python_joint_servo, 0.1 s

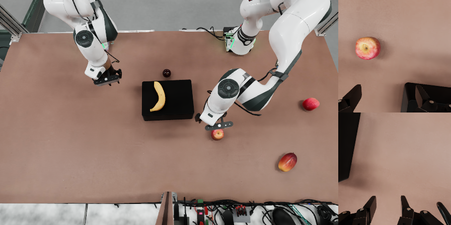R joints -3 -12 34 -150 12 139 5, 364 -306 169, 0 1 -100, 31 -95 -1, 45. L joints 13 37 -51 -96 33 117 -57, 596 221 181, 1 2 -100, 16 -99 -2, 89. Camera 854 23 1043, -33 -1 -94, 0 100 -1
right.servo_j([-0.054, -0.216, 0.595, -2.611, 0.210, 2.431, 0.082])
right.gripper.move(0.045)
left.servo_j([0.226, 0.651, -0.888, -1.667, 0.582, 2.046, -0.993])
left.gripper.move(0.089)

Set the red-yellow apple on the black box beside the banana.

right.gripper.move(0.044)
left.servo_j([0.299, 0.682, -0.834, -1.697, 0.582, 2.117, -0.877])
